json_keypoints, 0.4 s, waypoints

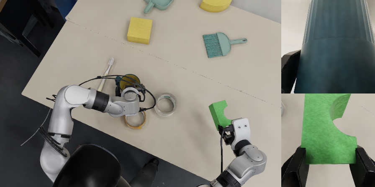R 374 -282 129, 55 50 -67, 67 -74 -1, 41. L 350 98 76, 52 33 -79, -51 86 2, 81. Camera 134 -65 928, 24 13 -96, 47 -88 0
{"right": {"points": [307.9, -342.1, 208.9, 353.3, -259.3, 128.9, 393.9, -304.4, 128.2]}, "left": {"points": [287.4, 58.3, 170.4, 324.1, 141.4, 77.2, 375.5, 55.0, 74.7]}}

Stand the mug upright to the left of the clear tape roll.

{"right": {"points": [308.1, -341.9, 209.2, 367.0, -274.4, 128.7, 380.4, -289.2, 128.5]}, "left": {"points": [292.3, 59.7, 174.9, 341.2, 126.0, 82.7, 372.2, 75.0, 81.8]}}
